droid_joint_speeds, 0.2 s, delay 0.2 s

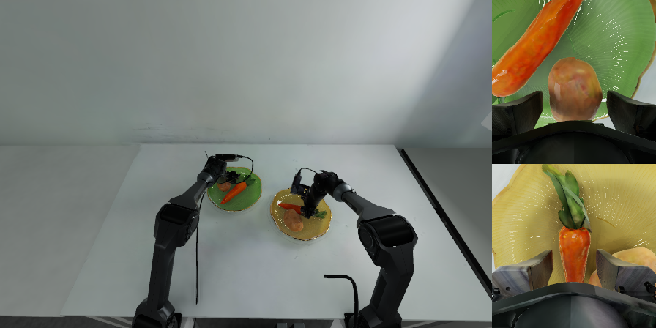R joints 13 112 -78 4 50 -58, 394 -188 51, 14 8 -99, -93 35 -10, 49. L joints -16 131 -109 7 47 -20, 536 155 51, 41 -2 -91, 1 100 -2, 75. Camera -89 42 851, 67 1 -74, 1 -100 -1

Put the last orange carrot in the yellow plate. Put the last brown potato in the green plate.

[-0.02, -0.16, -0.07, 0.00, 0.23, 0.00, 0.49, -0.01, -0.21, 0.11, 0.00, 0.09, -0.01, 0.22]
